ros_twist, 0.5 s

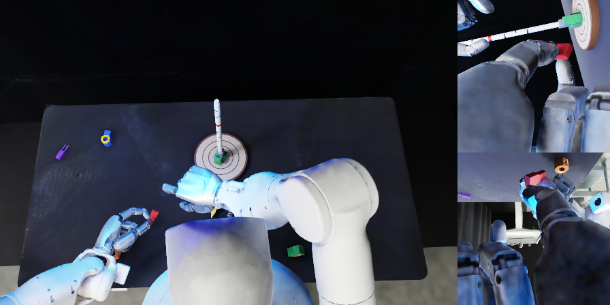R 341 130 208, 12 46 -88, -65 -63 -42, 35, tips -49 -72 202, -46 -116 202, -26 -75 100, -5 -78 94, 13 -85 83. L 305 215 125, 37 -90 -24, 70 44 -56, 7, tips -38 88 191, -39 101 191, -25 76 99, -4 79 94, 15 84 84. Camera 67 -8 1231, 36 0 -93, -1 -100 -1

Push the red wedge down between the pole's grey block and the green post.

right_twist: {linear: {x: -0.024, y: -0.002, z: -0.014}, angular: {x: -0.15, y: -0.38, z: 0.36}}
right_gripper: {position: 0.036}
right_thumb: {thumb_x: 0.000, thumb_y: 0.000, thumb_z: 0.000}
right_index: {index_x: 0.000, index_y: 0.000, index_z: 0.000}
right_middle: {middle_x: 0.000, middle_y: 0.000, middle_z: 0.000}
right_ring: {ring_x: 0.000, ring_y: 0.000, ring_z: 0.000}
right_little: {little_x: 0.000, little_y: 0.000, little_z: 0.000}
left_twist: {linear: {x: 0.007, y: -0.044, z: 0.007}, angular: {x: -0.12, y: -0.01, z: -0.05}}
left_gripper: {position: 0.000}
left_thumb: {thumb_x: 0.000, thumb_y: 0.000, thumb_z: 0.000}
left_index: {index_x: 0.000, index_y: 0.000, index_z: 0.000}
left_middle: {middle_x: 0.000, middle_y: 0.000, middle_z: 0.000}
left_ring: {ring_x: 0.000, ring_y: 0.000, ring_z: 0.000}
left_little: {little_x: 0.000, little_y: 0.000, little_z: 0.000}
